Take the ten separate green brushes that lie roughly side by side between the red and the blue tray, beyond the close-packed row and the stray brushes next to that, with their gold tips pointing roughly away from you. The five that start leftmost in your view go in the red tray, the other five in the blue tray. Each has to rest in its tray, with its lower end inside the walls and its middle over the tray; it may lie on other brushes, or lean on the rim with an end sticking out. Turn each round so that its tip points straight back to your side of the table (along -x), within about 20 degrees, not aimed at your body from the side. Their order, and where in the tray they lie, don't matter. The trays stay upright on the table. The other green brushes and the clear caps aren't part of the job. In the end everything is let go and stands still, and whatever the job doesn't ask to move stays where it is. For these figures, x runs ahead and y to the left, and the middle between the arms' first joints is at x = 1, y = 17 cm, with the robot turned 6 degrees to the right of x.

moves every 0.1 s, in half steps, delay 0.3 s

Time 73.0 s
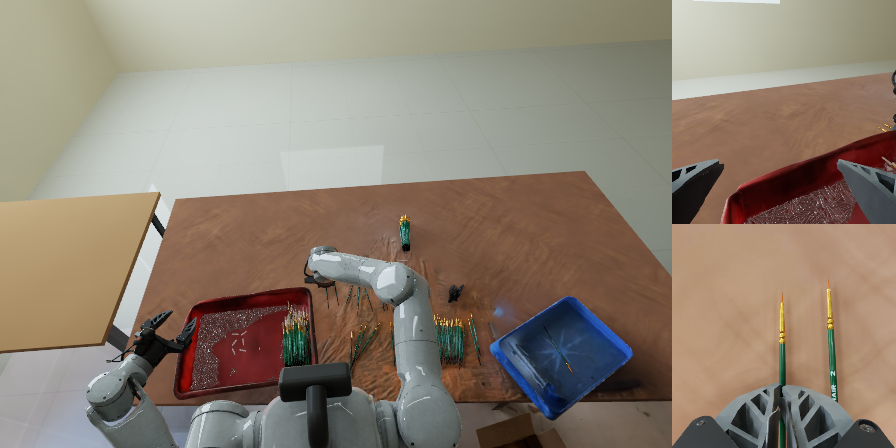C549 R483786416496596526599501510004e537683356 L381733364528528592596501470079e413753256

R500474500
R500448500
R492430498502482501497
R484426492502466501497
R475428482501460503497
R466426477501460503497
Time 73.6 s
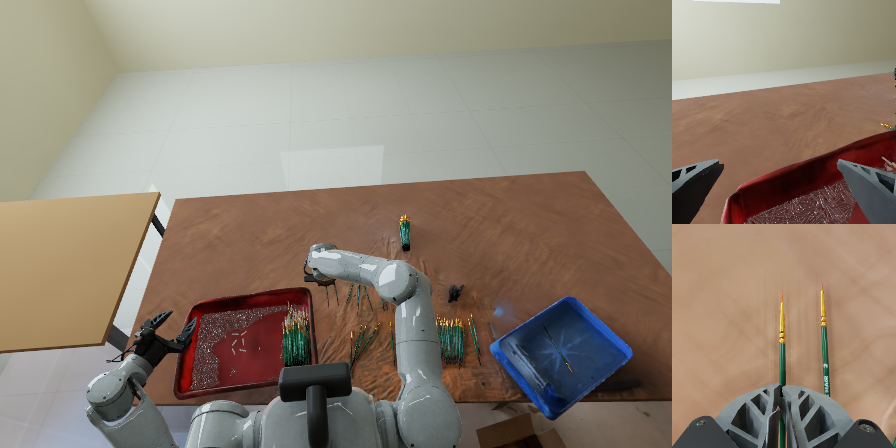C549 R483779415496597525599500515004e539679355 L381733364528528592596501470079e413753256

R462428469502460501497
R456426466502460501497
R472452480502478501497
R488478497501494503497e496480494
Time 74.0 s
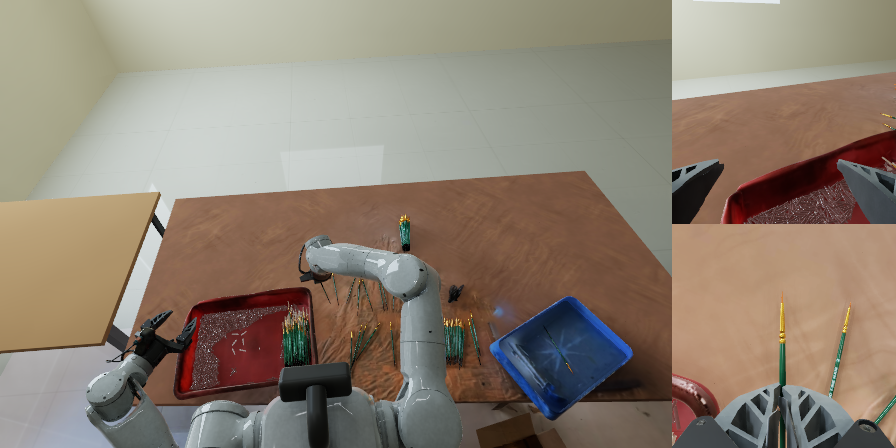C549 R476765409488597522589500546004e541670354 L381733364528528592596501470079e413753256

Re495488496
R501496503
R499496502
R497498501
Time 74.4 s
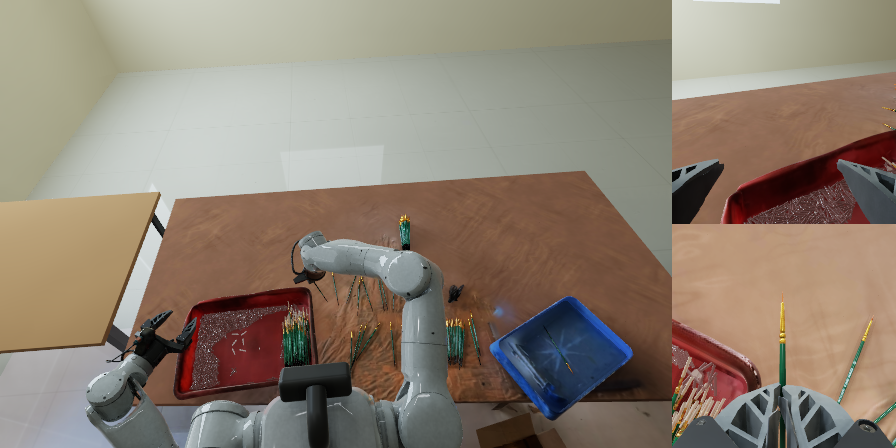C549 R474761407486597521586501552004e541666352 L381733364528528592596501470079e413753256

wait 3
R494496499503498499497e498498499
R479492497506490501497e492494498
R458488491511478501497e484492497
R438484482513468500497e476488495
R419480470515460501497e469486494
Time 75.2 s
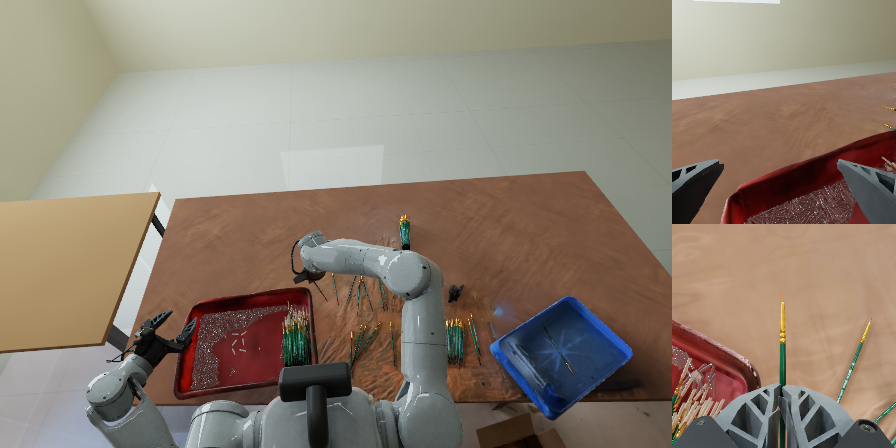C549 R472760407485596523584500554004e540665352 L381733364528528592596501470079e413753256

R407476458519450502497e464482492
R400474446520444500497e462480491
R398476430519438498497e457482488
R396480415520434496497e454482485
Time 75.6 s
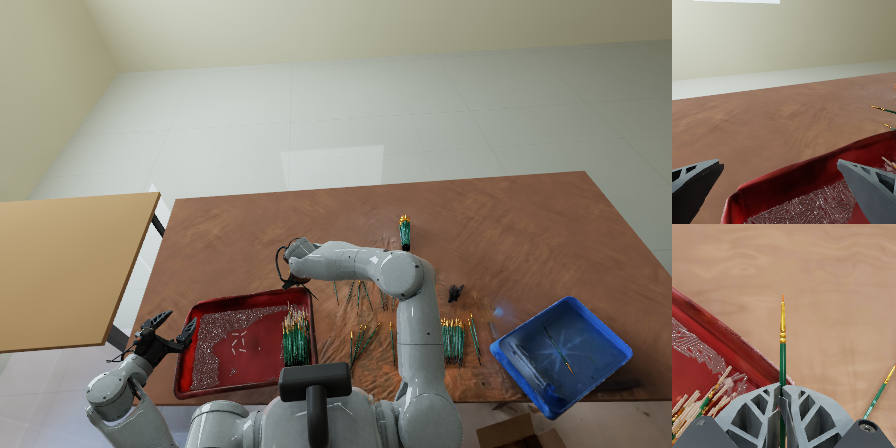C549 R457756402477593529566493575004e535663351 L381733364528528592596501470079e413753256

R406486405519434493497e454482485
R416492396517434492497e455482483
R431496394515434492497e458482482
R446502395514438489497e460484481
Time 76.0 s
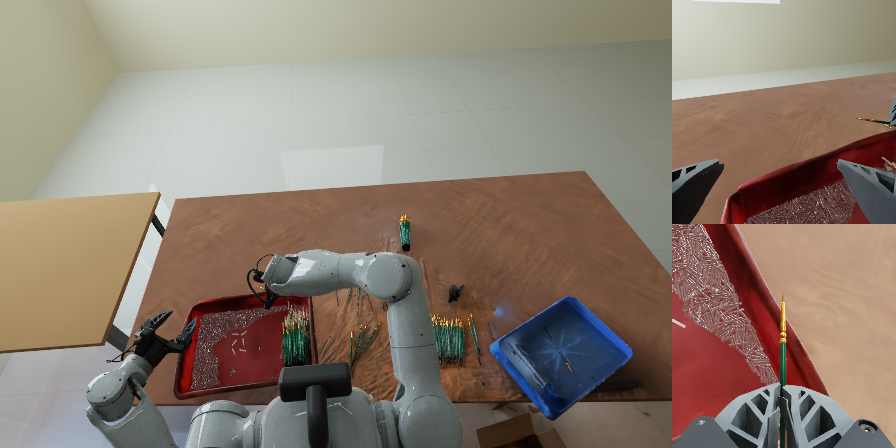C549 R437752387466589529525479594004e527659348 L381733364528528592596501470079e413753256

R459506403513444486497e462488482
R471510416512450488497e466490484
R482510432510460489497e474492485
R491508449507472490497e481494489
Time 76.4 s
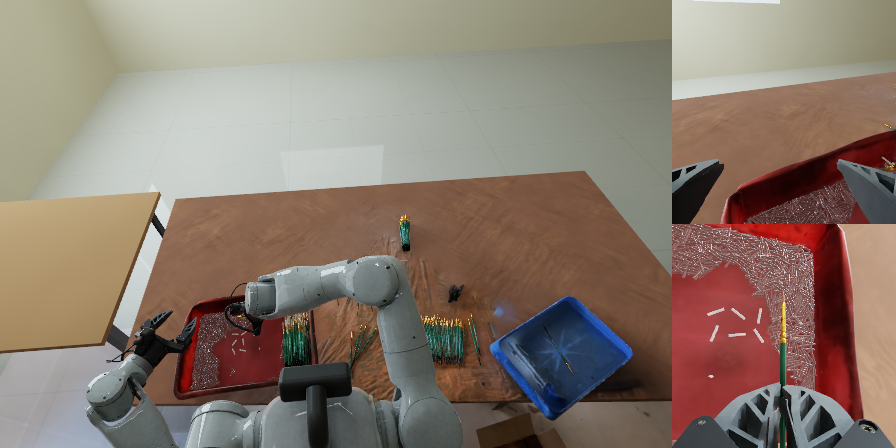C549 R425752366461590522481469593004e519656345 L381733364528528592596501470079e413753256

R495504469504484495497e488496492
R499502488503494499497e496498498
hold
hold
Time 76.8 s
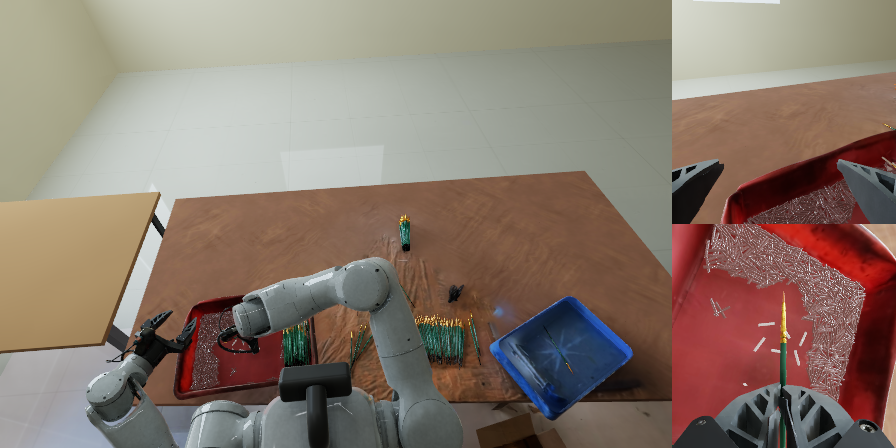C549 R423753355462591518459466585004e515655343 L381733364528528592596501470079e413753256

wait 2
R501512498500482500497
R499524497500466500497
R505532503499462497497
R505532504499462497497
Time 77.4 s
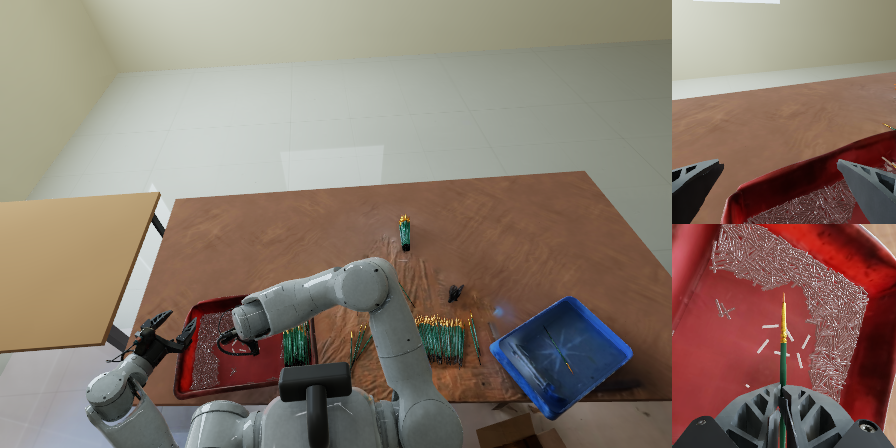C549 R422754354460590515451465580004e514655343 L381733364528528592596501470079e413753256

R503534504501462498497
R503534504500462500497e499528515
R504534502498462499497e501534516
R504532502498464499497
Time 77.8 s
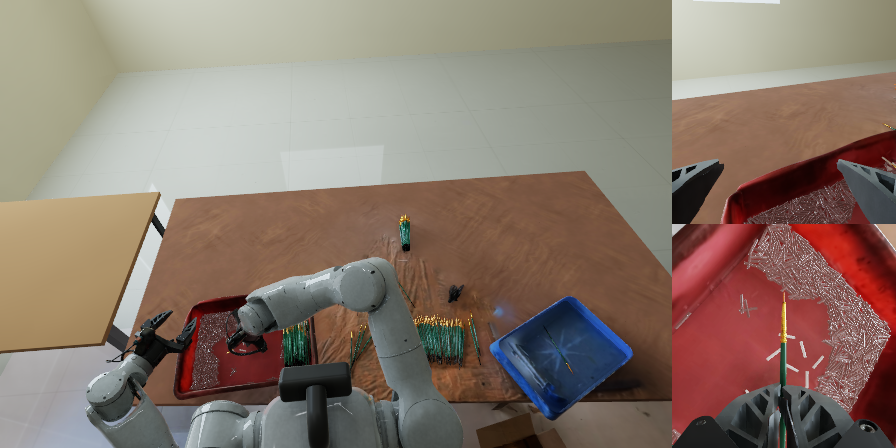C549 R422759354458591504432465565004e514657344 L381733364528528592596501470079e413753256

R503532504500464500497
R502532501501462498497
R504534502499462497497
R501532503498462499497e489540510
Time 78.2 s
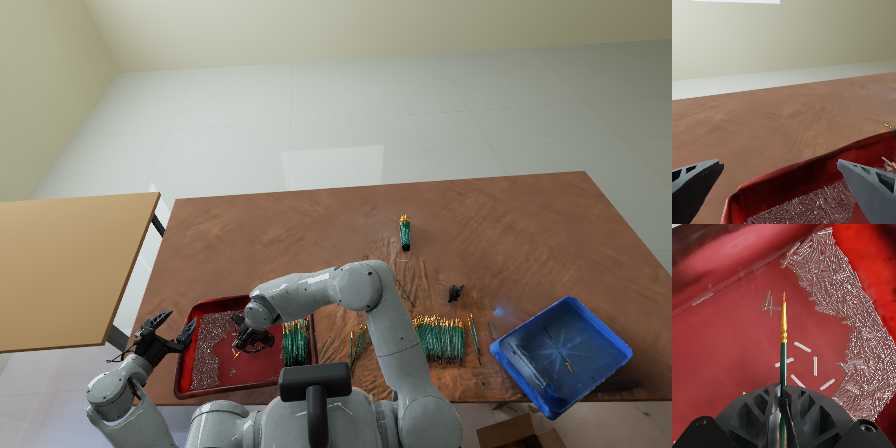C549 R422765354458590492417465543004e513662346 L381733364528528592596501470079e413753256

R503534504500462500497e489544510
R500532500500462500497
R501534498498462499497
R502534501500462500497
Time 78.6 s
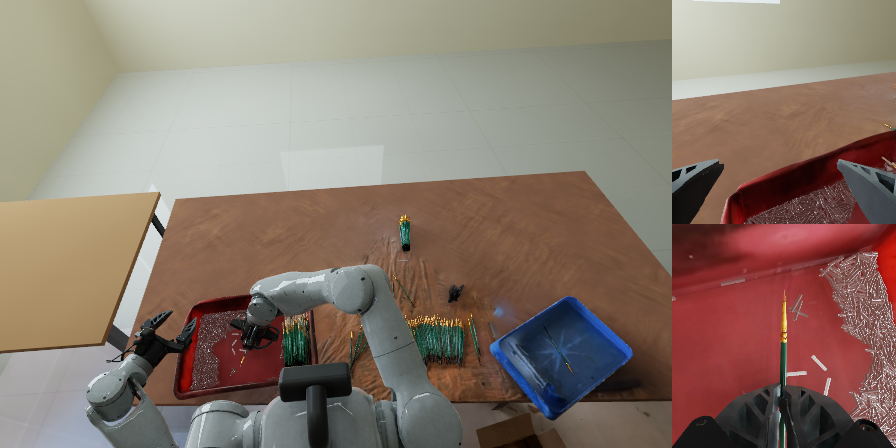C549 R423771354463591481408465517004e510669347 L381733364528528592596501470079e413753256

R501534503500480500497
R499532502
R500532500
R503532499
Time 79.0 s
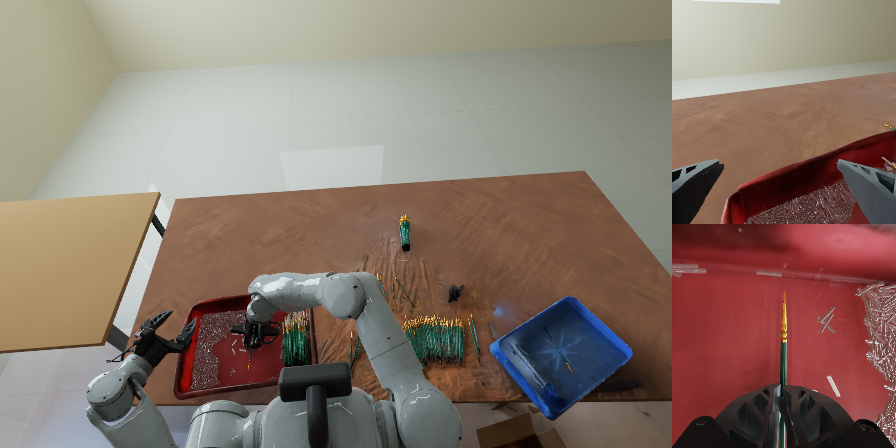C549 R423777354468591472406465495004e506676347 L381733364528528592596501470079e413753256

R501524498
R501514498
R500506500501500498514
R502504501501500498513
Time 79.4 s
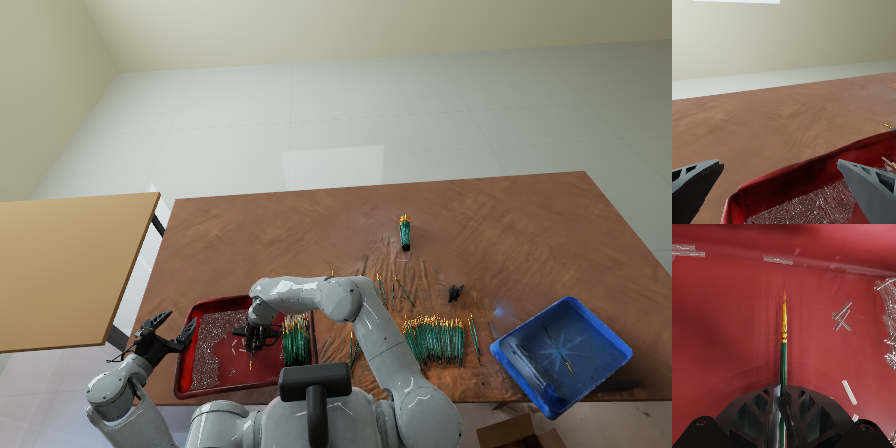C549 R423782354468591472406466495004e505679347 L381733364528528592596501470079e413753256

R502502501500500500510
hold
hold
hold
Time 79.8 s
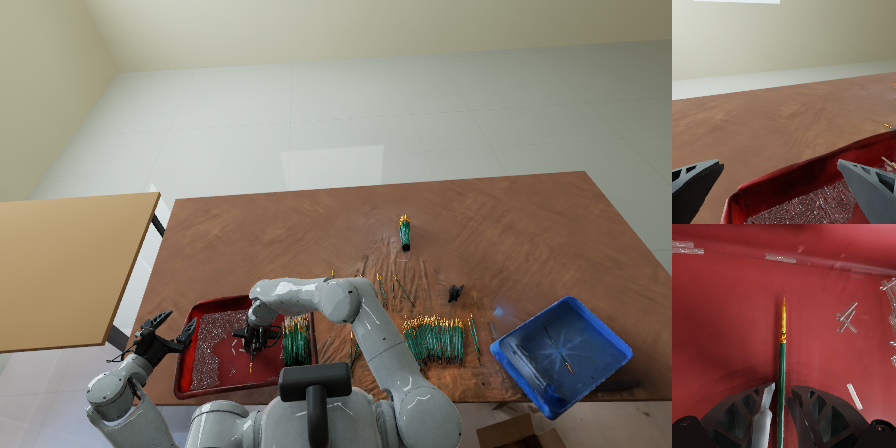C549 R423783354468591472406466495015e505680347 L381733364528528592596501470079e413753256

R502474501
R500446500
R506424507
R515424511
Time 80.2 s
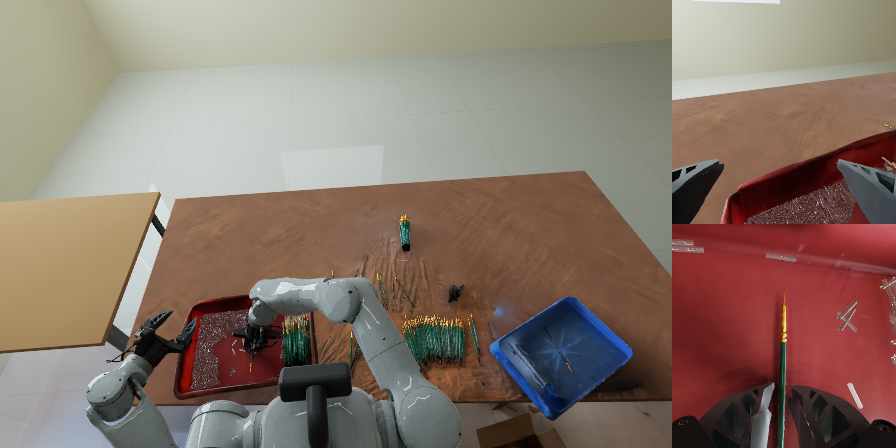C549 R423781354469591472406466495015e506677347 L381733364528528592596501470079e413753256

R529424518
R538424518
R548424525
R554426526
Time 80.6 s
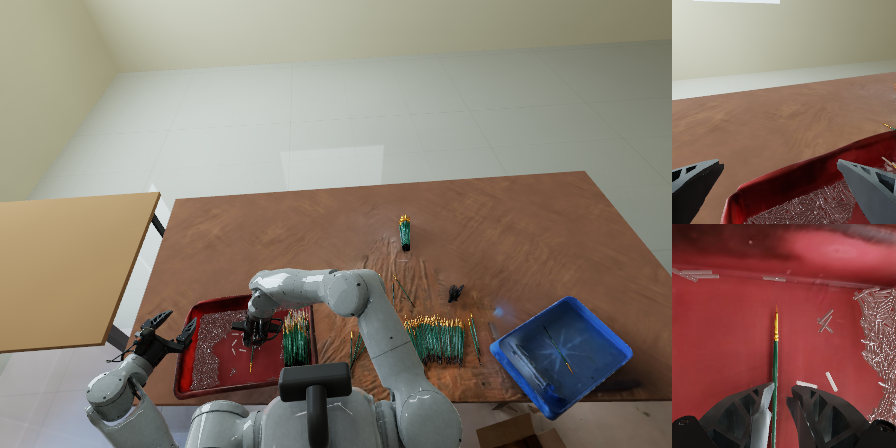C549 R428767356469591472406466495015e512668347 L381733364528528592596501470079e413753256

R556424527
R554424526
R553424527
R553426527
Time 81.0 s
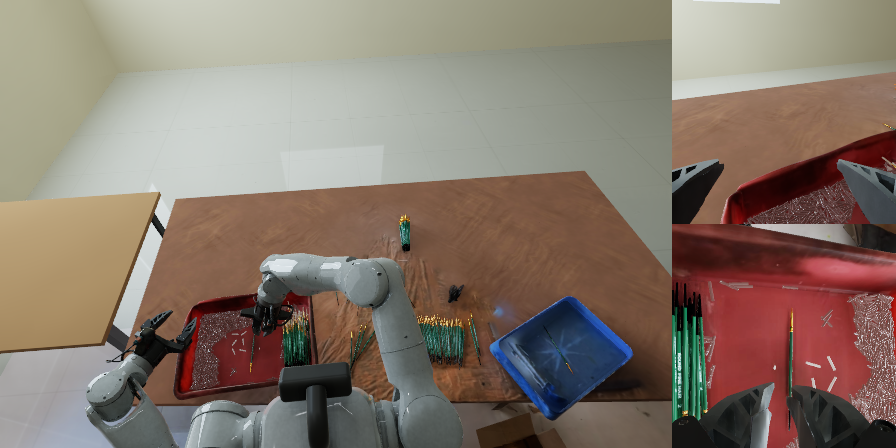C549 R439753360469591472406466495015e522658347 L381733364528528592596501470079e413753256

R532452517
R508480506
R500496496
R499498497
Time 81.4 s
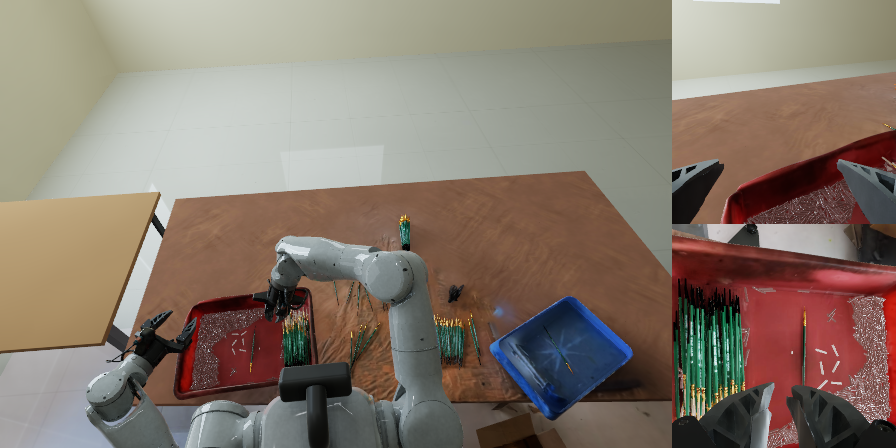C549 R447742365468591473406466495015e529652345 L381733364528528592596501470079e413753256

R499496497
R498498499
hold
hold
hold
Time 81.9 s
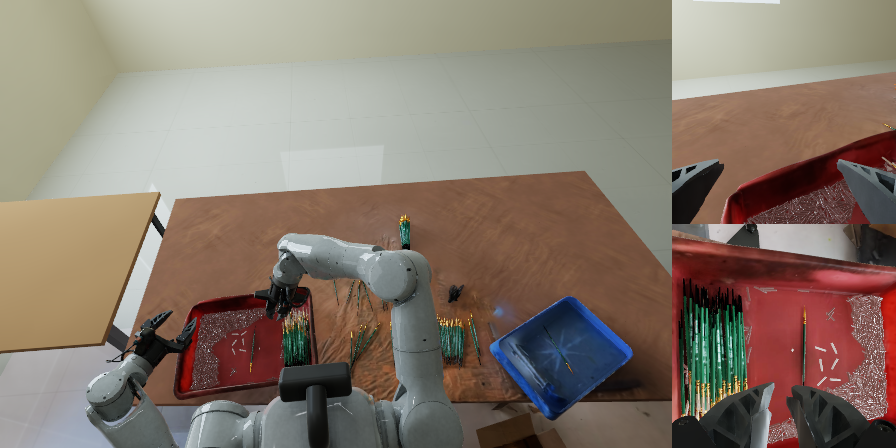C549 R447742364469591472406466495015e531651345 L381733364528528592596501470079e413753256

R502502505e500500500
R510508520504502500500e504502502
R522518546512506499500e510502502
R538528569516508499500e515504505
R555534586519510498500e520506505
R571540598522510495500e524506505
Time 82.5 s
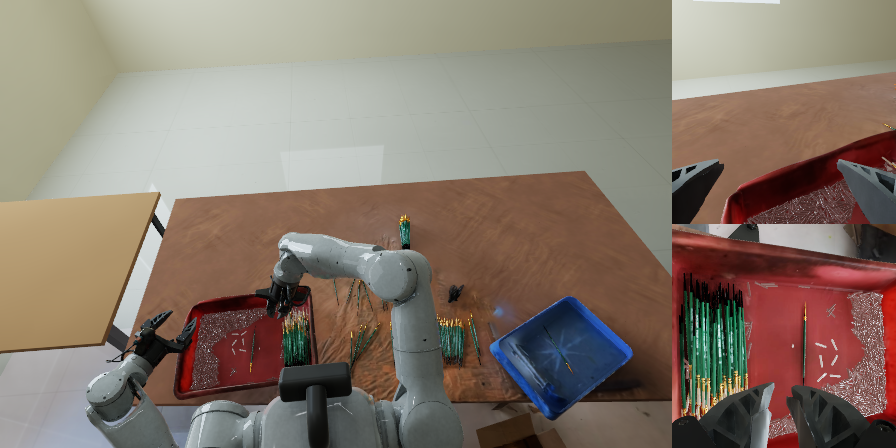C549 R450743370468592478406466494015e532651345 L381733364528528592596501470079e413753256

R584542608527510495500e528508507
R597544612527508495500e532508506
R612544610528506493500e535510506
R624544607527504490500e535510506
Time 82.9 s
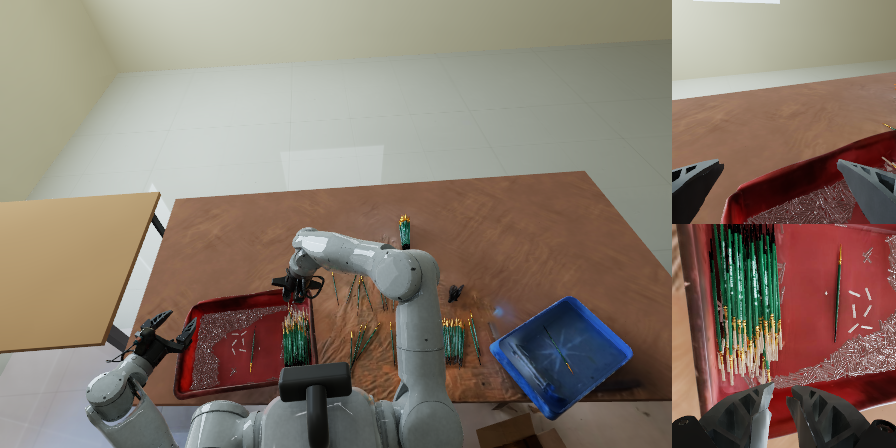C549 R461749388469595494405468494015e536652346 L381733364528528592596501470079e413753256

R634544596525500490500e538510505
R643544585523496489500e540512504
R648544570519494487500e541512502
R651544554516492485500e539512501
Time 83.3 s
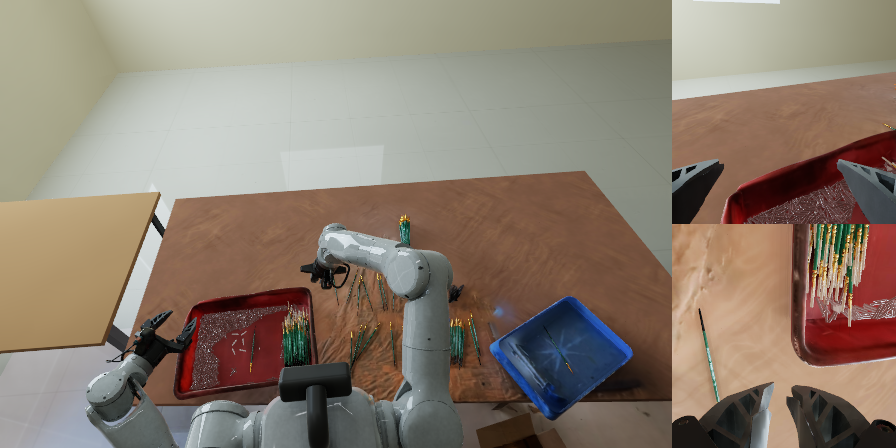C549 R484758409474596513404475488015e543654347 L381733364528528592596501470079e413753256

R649544535512488484500e539512501
R646546518508486484500e538512498
R639544501502486486500e536512499
R633542490498486486500e534512498
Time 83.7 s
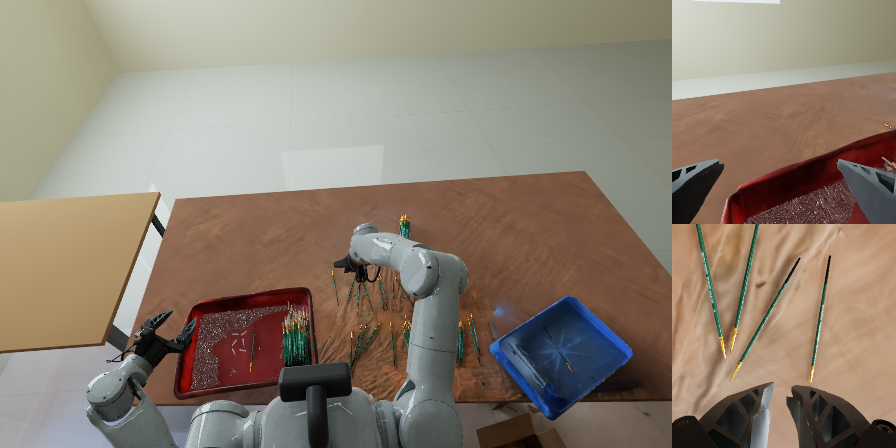C549 R513766421481595524403487478015e551656347 L381733364528528592596501470079e413753256

R622540480496486485500e530512497
R608536474494488488500e526510497
R592530468492490489500e523508498
R578526471494492490500e519508498
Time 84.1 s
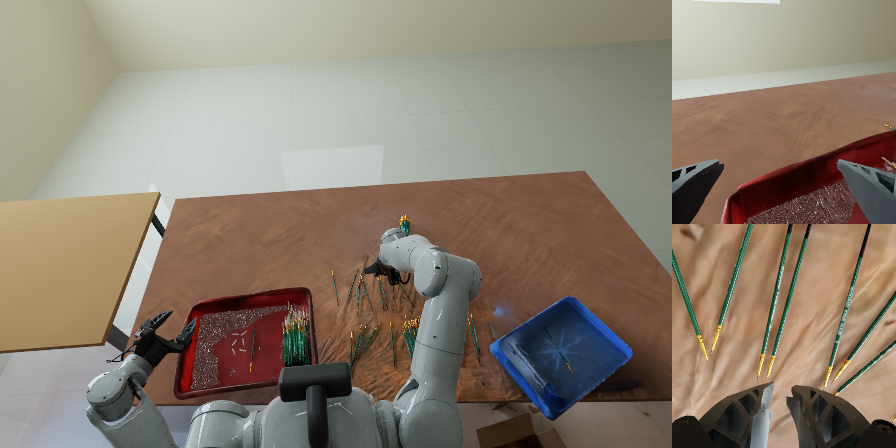C549 R539773420488597522406496466015e557658347 L381733364528528592596501470079e413753256

R555518477494494495500e514506498
R535512483495496497500e509504500
R516506494e503502499
R505504498
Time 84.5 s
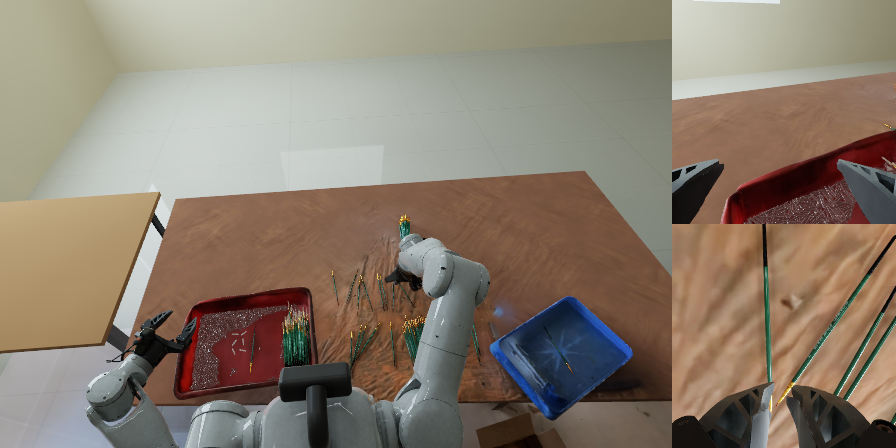C549 R553778414492598517408500460015e561659346 L381733364528528592596501470079e413753256

hold
hold
hold
hold
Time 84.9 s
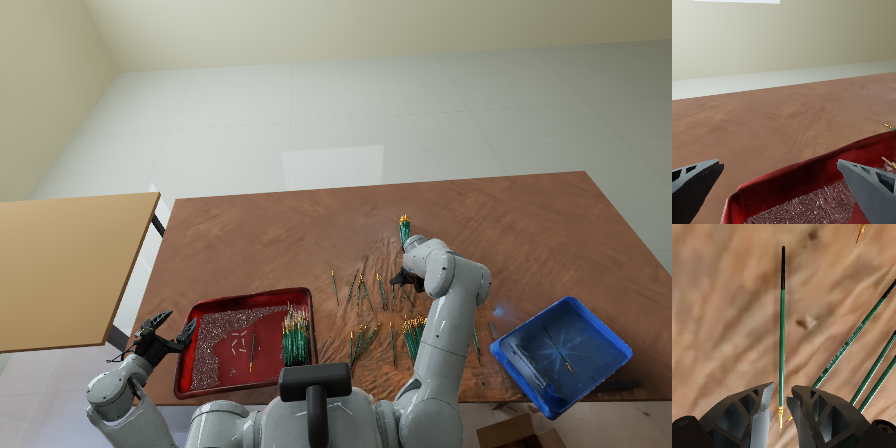C549 R555779413493599516409500460015e562660346 L381733364528528592596501470079e413753256

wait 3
R499510502
R501522503
R499528502
R497528501
R495522502
R496516500
R496510503
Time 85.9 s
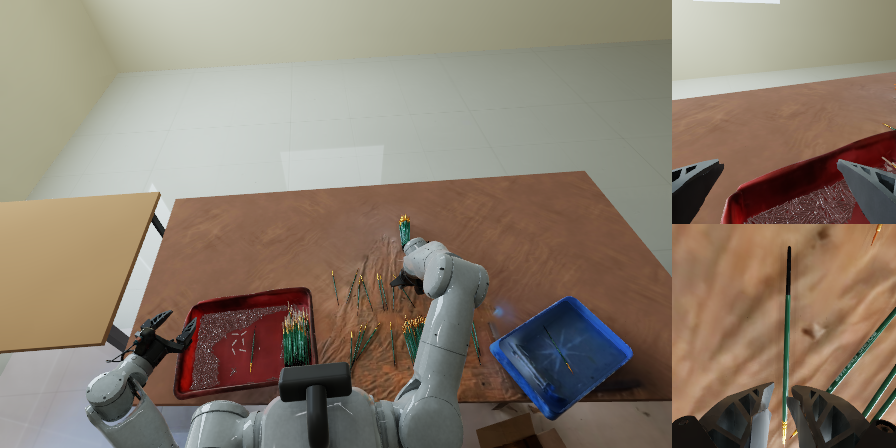C549 R556784414493599515409500459015e561663347 L381733364528528592596501470079e413753256

R497506501
R496504503
R496502503
R495502502500500500485
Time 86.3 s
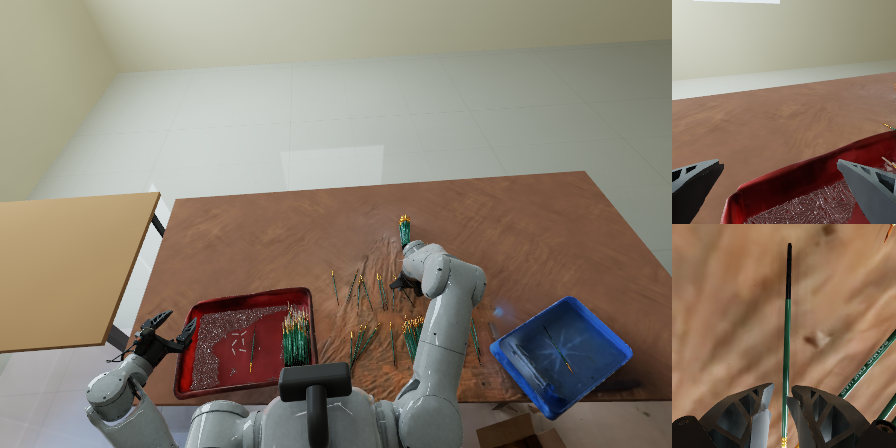C549 R556786414493599515409500459015e561665348 L381733364528528592596501470079e413753256

R496500500500500500485
R496500500500500500494
hold
hold
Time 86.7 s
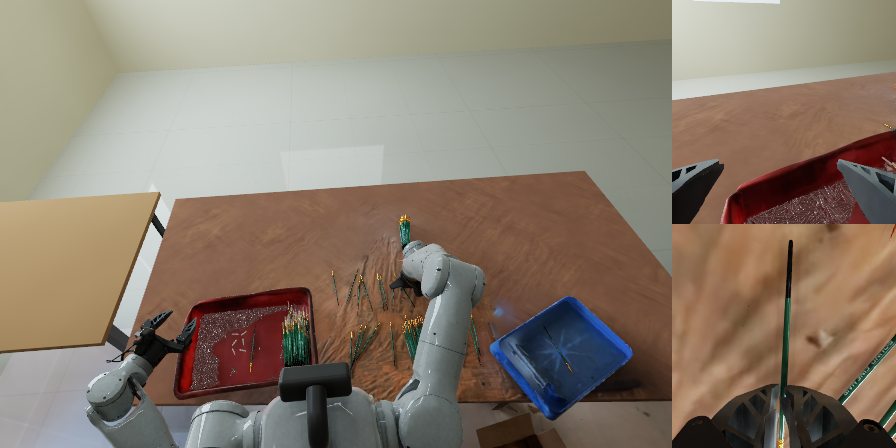C549 R556787414493599516409500459004e561665348 L381733364528528592596501470079e413753256

hold
R498470499
R498442499
R505422503502516501497
R513422502503534499497
R520422496503540499497
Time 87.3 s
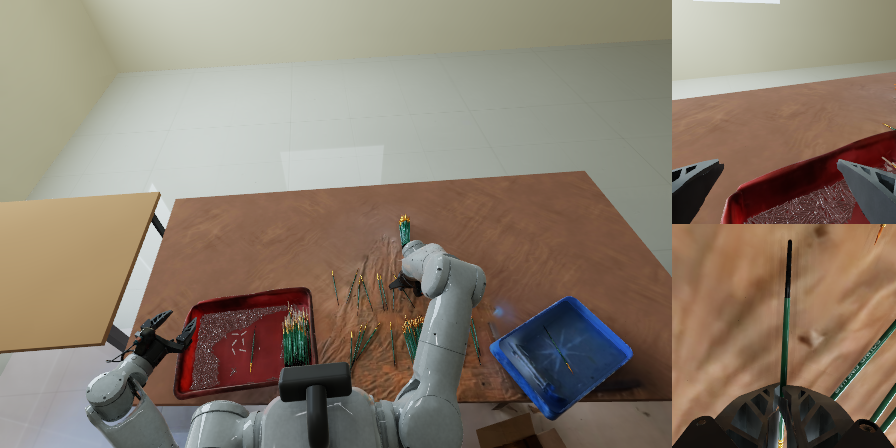C549 R555782413493599515409500460004e561662347 L381733364528528592596501470079e413753256

R521422492502538501497
R529422490502540501497
R532422489503540499497
R533422487501538498497
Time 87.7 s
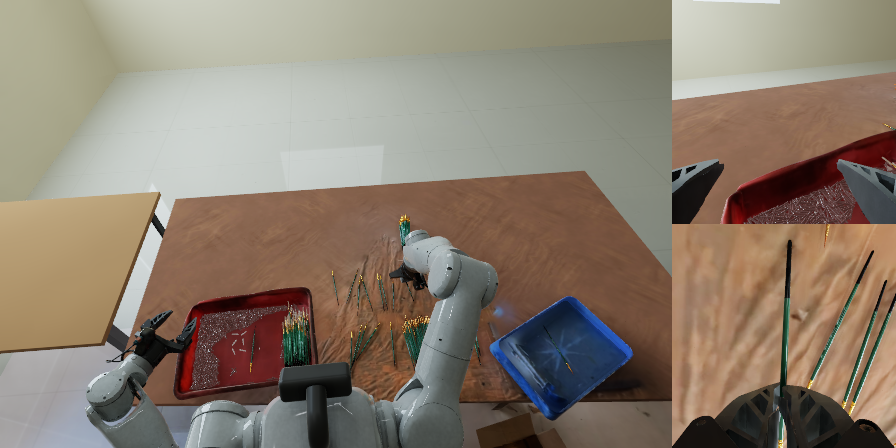C549 R558767412497599517401500485004e562651341 L381733364528528592596501470079e413753256

R530420488501538498497
R532420489503540499497
R532422489503540499497
R533422487501538498497
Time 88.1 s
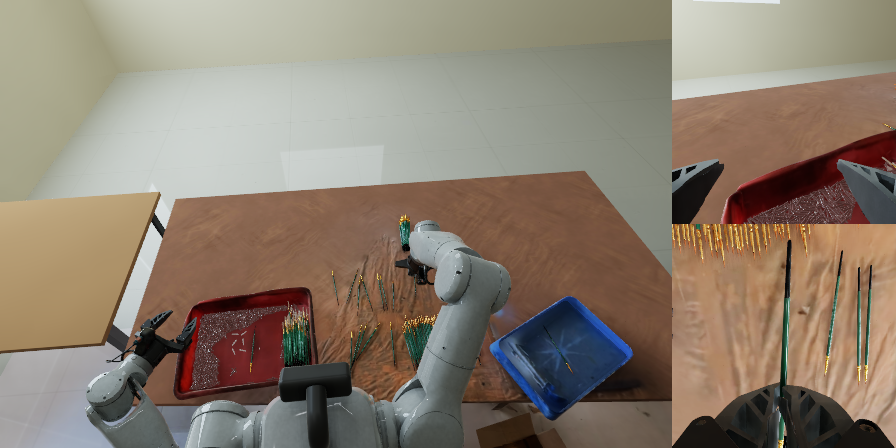C549 R563753409502599516401500514004e561642334 L381733364528528592596501470079e413753256

R533422487501538498497
R522450495503522499497
R512480503503506499497
R504496502
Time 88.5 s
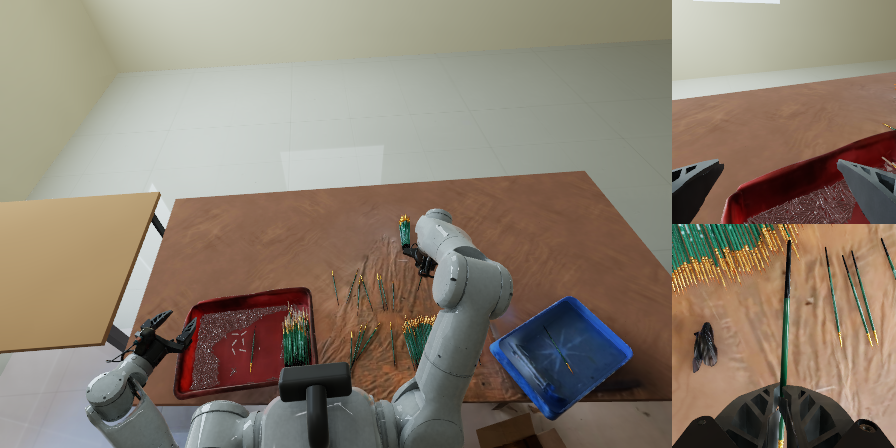C549 R569739405506599515409500542004e558635328 L381733364528528592596501470079e413753256

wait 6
R506502501502504501497e502500501
R523504508506514505497e511504501
R548506516511530510497e525508499
R578512517516546512497e538514498
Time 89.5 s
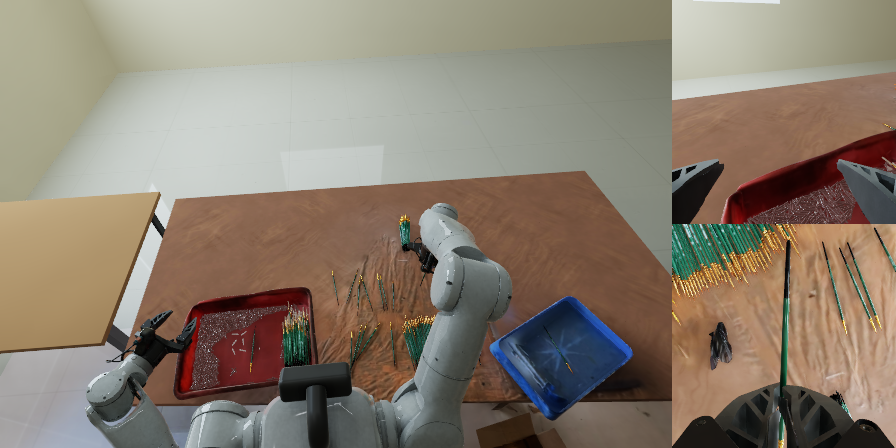C549 R571736406507598516411499545004e557633327 L381733364528528592596501470079e413753256

R607518513521558517497e548518496
R635524504523568517497e558524494
R664532489522578515497e563530492
R682542467518586513497e566534491
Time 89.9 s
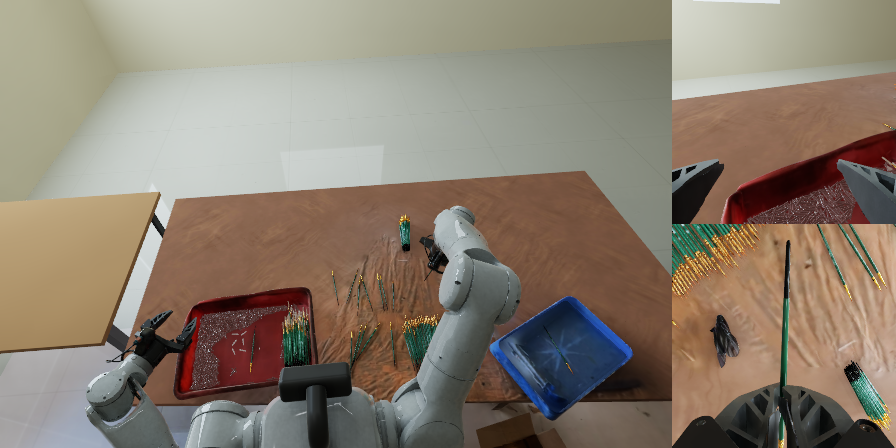C549 R584737410504596526429484569004e564636326 L381733364528528592596501470079e413753256

R698552437516592512497e568538488
R701560407514596509497e568540483
R695568378508596506497e565542480
R675572355502592505497e560544480
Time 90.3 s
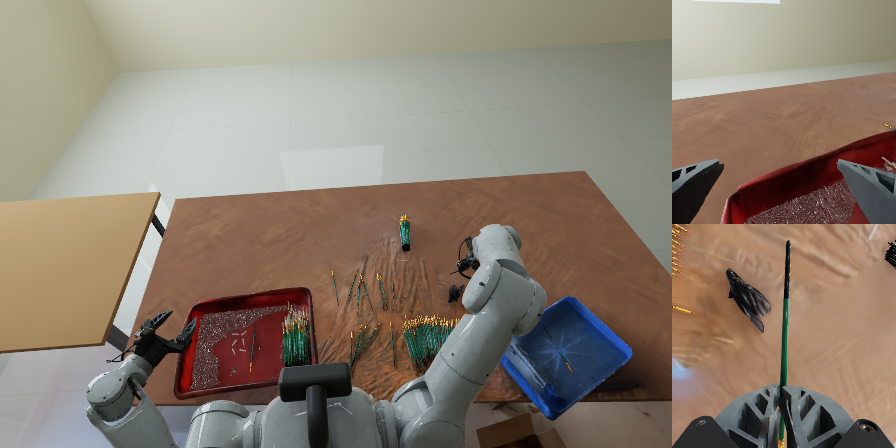C549 R619744405513592536482466592004e576642324 L381733364528528592596501470079e413753256

R654572338498586504497e554542479
R627568334496578503497e546540478
R597560342495570502497e539536479
R569550364493556501497e531530481
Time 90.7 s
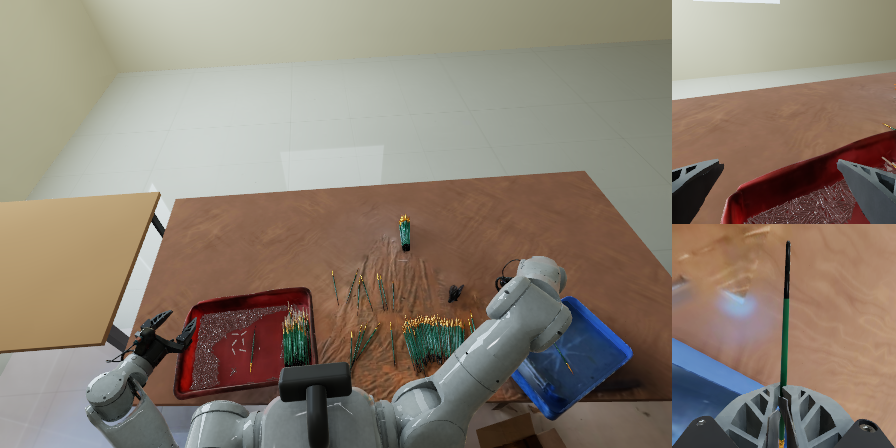C549 R655757379531592525544462581004e587650320 L381733364528528592596501470079e413753256

R544538397495540502497e522524486
R524522436497524501497e513514491
R509510471498510499497e506506496
R501504494
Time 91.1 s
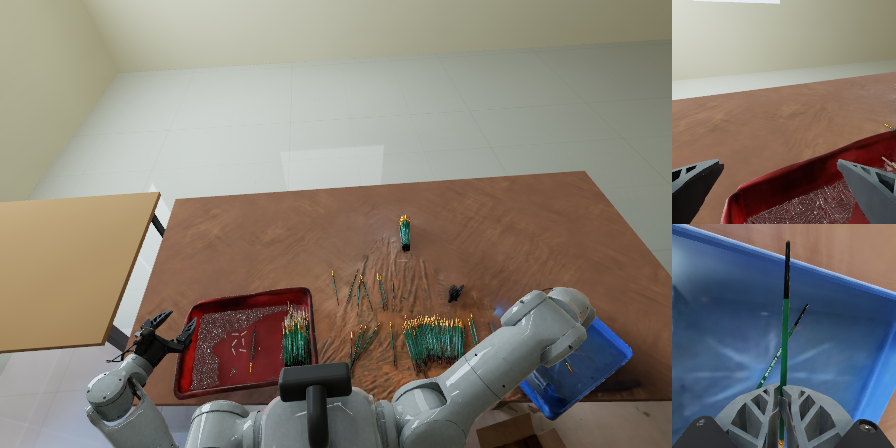C549 R670767352537593508574465558004e594655317 L381733364528528592596501470079e413753256

hold
hold
hold
hold
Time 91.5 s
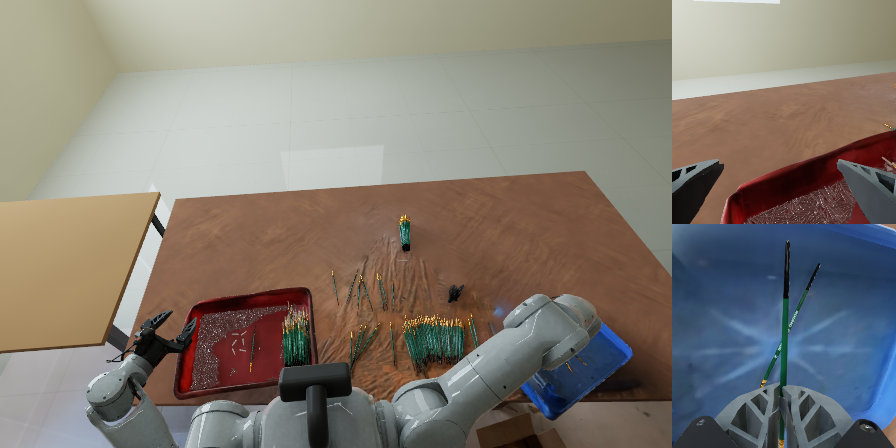C549 R672769348538592505578465553004e596658317 L381733364528528592596501470079e413753256

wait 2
R500512500500516500497
R501522498500534500497
R500528500499538502497
R500530500499538502497
R502530501500538500497
R500530500500538500497
R500530500500522500497
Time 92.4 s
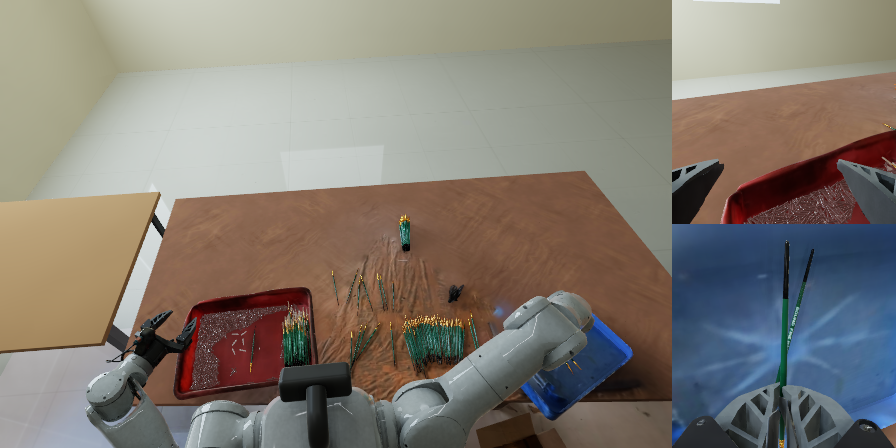C549 R671773348537593496588466532004e597663318 L381733364528528592596501470079e413753256

R503532499498506499497
R502532496
R502530496
R502520496
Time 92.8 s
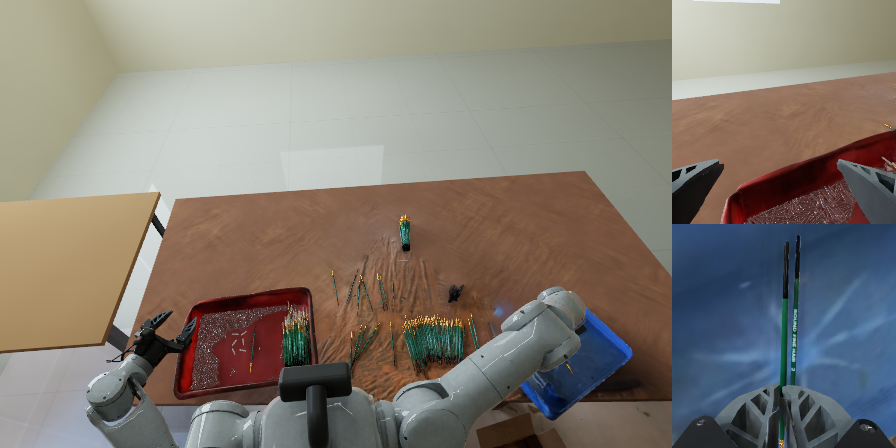C549 R671779348536593490592466517004e599669319 L381733364528528592596501470079e413753256

R502512496
R503504499500500500514
R502502501500500500513
R502500501500500500510
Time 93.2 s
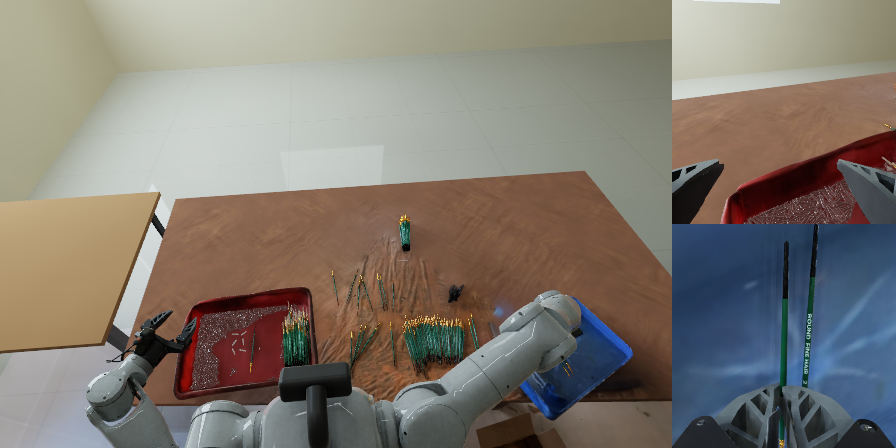C549 R671783348536593489592466517005e599673320 L381733364528528592596501470079e413753256

hold
hold
hold
R501474498
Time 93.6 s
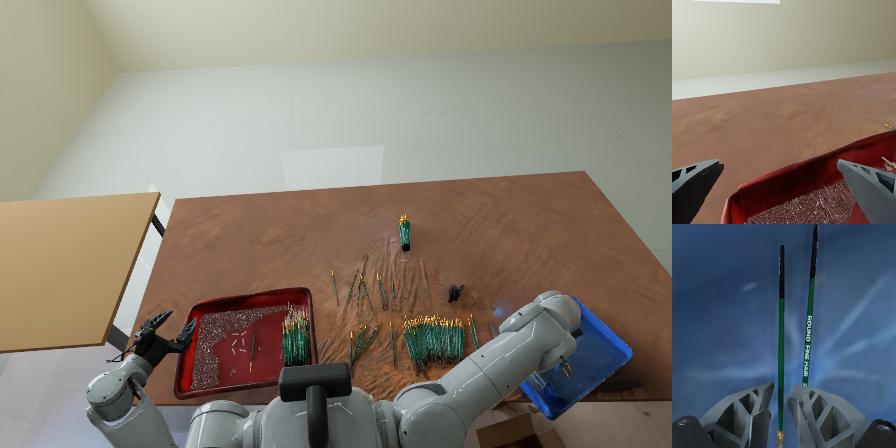C549 R672783348536593489592466517015e599673320 L381733364528528592596501470079e413753256

R500448500
R492432507
R483430512
R471430515
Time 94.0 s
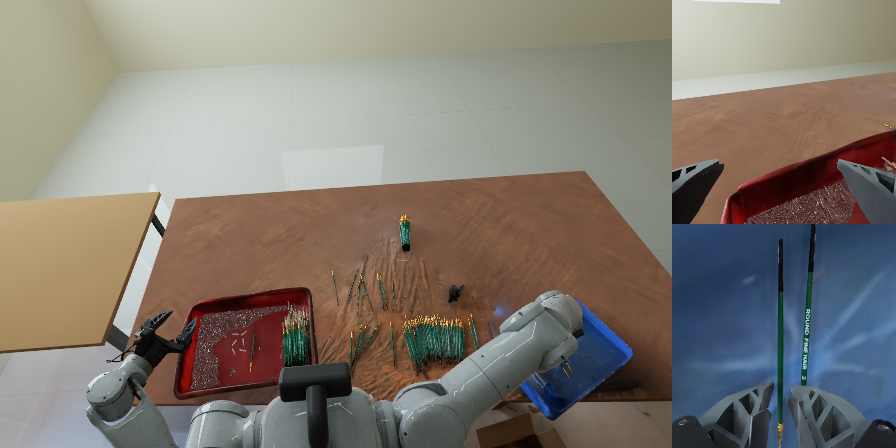C549 R671779347536593489593466517015e598670320 L381733364528528592596501470079e413753256

R463430518
R454430522
R449430524
R446430525
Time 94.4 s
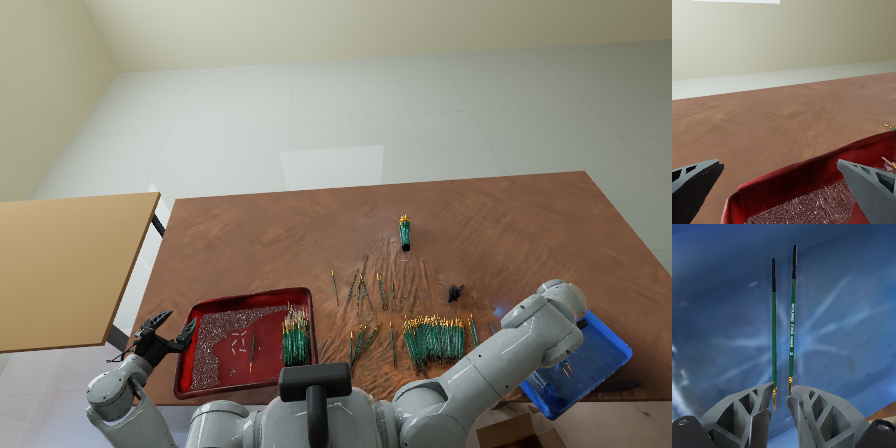C549 R666766350536593488593466517015e594658319 L381733364528528592596501470079e413753256

R447432524
R469456514
R490482506
hold
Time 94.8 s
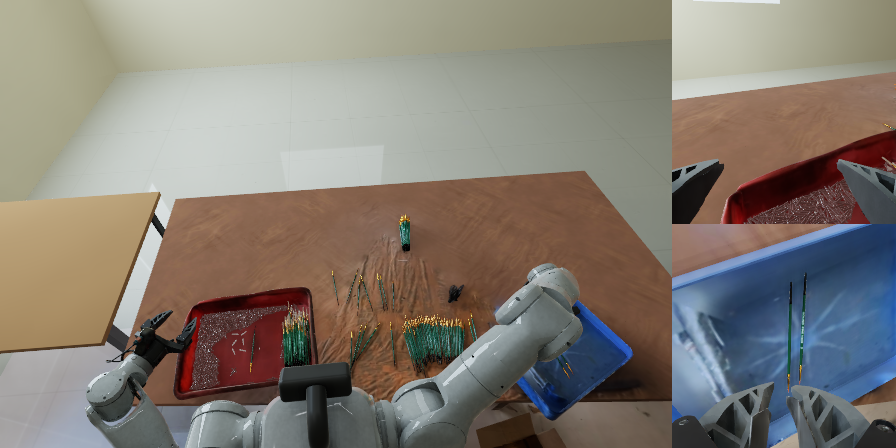C549 R655752355536593489592466517015e588648318 L381733364528528592596501470079e413753256

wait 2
R497498507501498498500e497498501
R490496535505496498500e492498507
R475494577512492497500e484500519
R459490615519488493500e477500529
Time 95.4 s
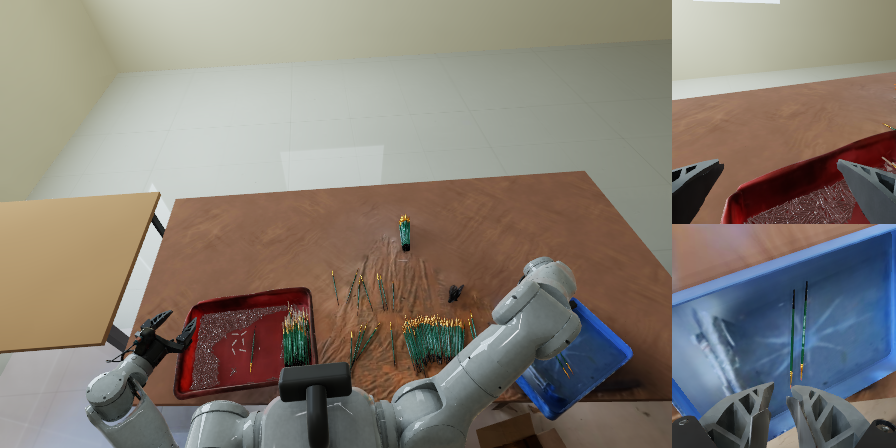C549 R654751355537592489592465517015e586645318 L381733364528528592596501470079e413753256

R436490645523484493500e469502538
R408494667527482495500e463506546
R379500677528480498500e455510554
R346510680529480500500e450516558
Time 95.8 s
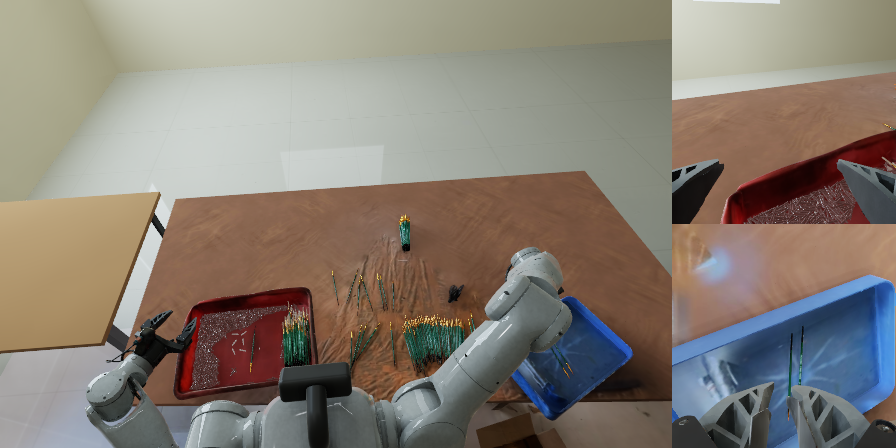C549 R646749376540592503590460518015e582646323 L381733364528528592596501470079e413753256

R316520674527482504500e447524561
R286534658523484511500e441532563
R262546633521486517500e438538561
R246556601517488521500e438542557
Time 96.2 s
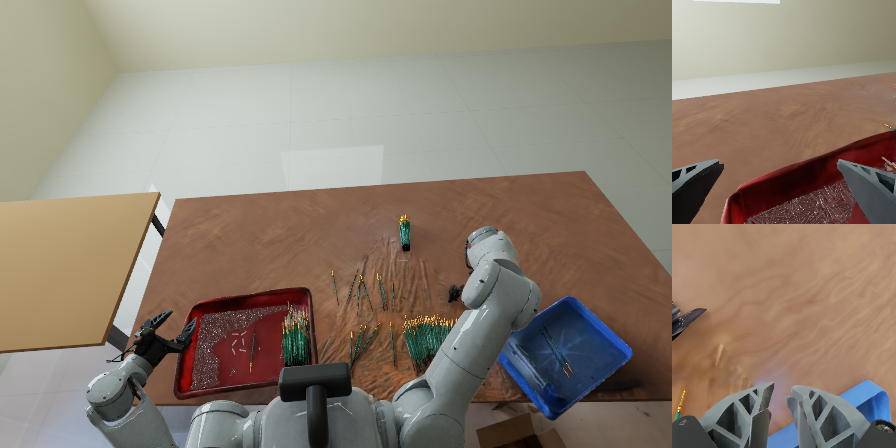C549 R618750411538588527588456519015e572648333 L381733364528528592596501470079e413753256

R236564567510492525500e438548552
R239570533505496527500e438552548
R242572502498498528500e438554542
R259570472491500529500e441554536
